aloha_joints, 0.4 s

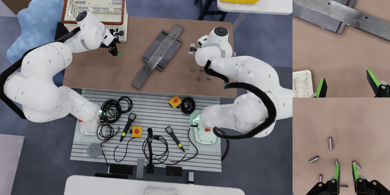R joints 9 -18 3 -154 -1 135 -70, 381 -333 66, -1 0 -100, 100 -8 -1, 28. L joints -30 -21 14 -150 -26 135 90, 402 221 138, 3 -42 -91, -100 -7 1, 88. Camera -184 13 1182, 25 1 -97, 7 -100 1
[-0.519, -0.372, 0.242, -2.613, -0.460, 2.354, 1.566, 1.00, 0.157, -0.319, 0.053, -2.696, -0.024, 2.352, -1.215, 0.32]

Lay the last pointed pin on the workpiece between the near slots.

[-0.519, -0.372, 0.242, -2.613, -0.460, 2.354, 1.566, 1.00, 0.138, -0.389, 0.002, -2.839, -0.062, 2.433, -1.328, 0.32]
